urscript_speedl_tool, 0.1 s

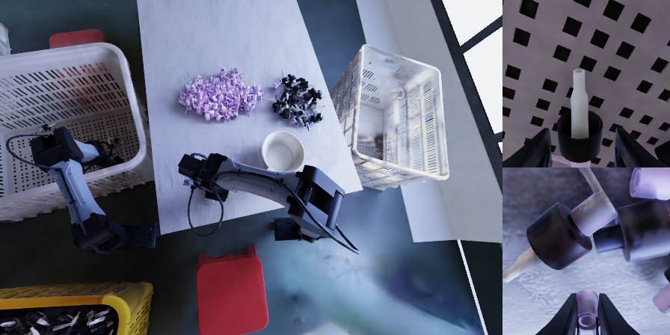R -8 709 118, 6 100 0, 19 -2 98, 15. L -543 1115 268, 0 100 -1, 72 0 70, 44. Camera 1157, 13 95 27, 99 -14 0

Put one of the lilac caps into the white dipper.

speedl(in_tool([-0.054, 0.066, -0.164, -0.04, 0.16, -0.13]), a=5) # right
rq_move(255) # right
speedl(in_tool([0.000, 0.000, 0.000, 0.00, 0.00, 0.00]), a=5) # left
rq_move(139) # left
